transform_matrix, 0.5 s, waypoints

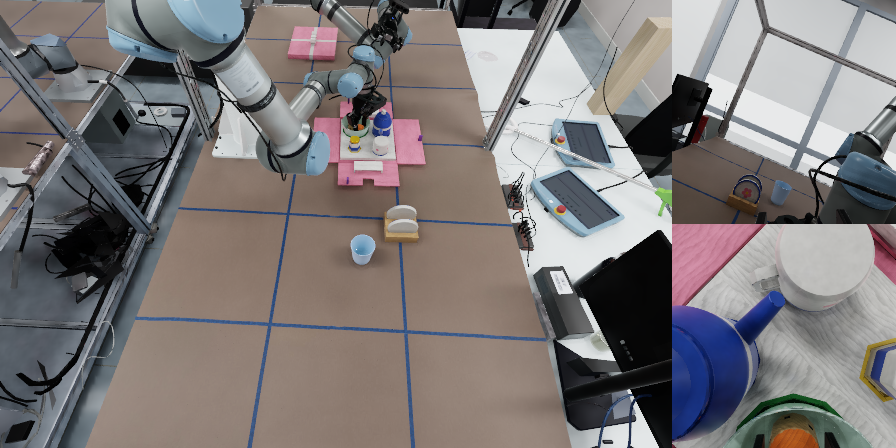R 451 27 51, 2 -1 -100, -69 -72 0, 48. L 543 161 320, -1 -100 0, -91 1 42, 54. Camera 401 -1120 1004, -2 56 -83, 100 4 0
right matrix: 0.721 -0.693 0.015 0.451 -0.693 -0.721 -0.012 0.027 0.019 -0.002 -1.000 0.051; gripper: 0.048
left matrix: 0.424 -0.905 -0.006 0.543 0.002 0.007 -1.000 0.161 0.905 0.424 0.005 0.320; gripper: 0.054

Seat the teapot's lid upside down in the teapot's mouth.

right matrix: 0.807 -0.591 0.007 0.539 -0.591 -0.807 -0.003 0.030 0.007 -0.002 -1.000 0.195; gripper: 0.038
left matrix: 0.425 -0.905 -0.006 0.543 0.002 0.007 -1.000 0.161 0.905 0.425 0.005 0.320
